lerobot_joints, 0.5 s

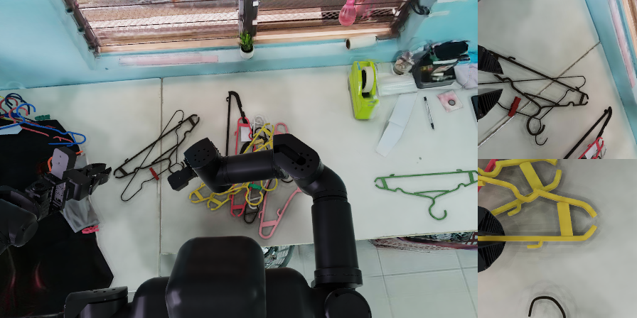R joints 89 -175 -69 -89 -13 55 65, 449 21 24, 7 -14 -99, 88 47 0, 6. L joints -16 112 -34 -123 88 15 -11, 439 352 173, 58 -41 -70, -57 -82 0, 17. Camera 25 -39 1162, 39 -2 -92, -7 -100 -1
{"right_j1.pos": 88.7, "right_j2.pos": -174.8, "right_j3.pos": -68.5, "right_j4.pos": -89.1, "right_j5.pos": -13.1, "right_j6.pos": 55.4, "right_j7.pos": 65.2, "right_grip.pos": 6, "left_j1.pos": -16.0, "left_j2.pos": 111.7, "left_j3.pos": -34.4, "left_j4.pos": -122.6, "left_j5.pos": 87.6, "left_j6.pos": 14.8, "left_j7.pos": -11.3, "left_grip.pos": 18}

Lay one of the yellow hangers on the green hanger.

{"right_j1.pos": 86.1, "right_j2.pos": -172.7, "right_j3.pos": -72.0, "right_j4.pos": -93.2, "right_j5.pos": -9.7, "right_j6.pos": 57.2, "right_j7.pos": 71.4, "right_grip.pos": 0, "left_j1.pos": -16.0, "left_j2.pos": 111.7, "left_j3.pos": -34.4, "left_j4.pos": -122.6, "left_j5.pos": 87.6, "left_j6.pos": 14.8, "left_j7.pos": -11.3, "left_grip.pos": 19}
